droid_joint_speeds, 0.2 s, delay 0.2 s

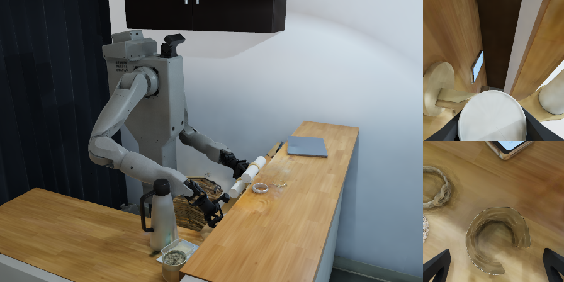R joints -3 -61 22 85 -45 -29 19, 579 -487 56, 59 25 -77, 40 -92 1, 89. L joints 6 10 -35 -90 107 6 -6, 592 -111 116, 76 -64 -13, 16 -1 99, 49. Torso joints -65. Base. Head 0 40. Camera 1034 -1834 960, -33 88 -34, 94 35 0

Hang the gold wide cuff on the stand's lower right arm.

[-0.09, 0.07, 0.05, -0.08, 0.06, -0.01, 0.03, 0.00, 0.00, 0.00, 0.00, 0.00, 0.00, 0.00, 0.00, 0.50, 0.000, 0.000, 0.000, 0.00, 0.00, 0.00]
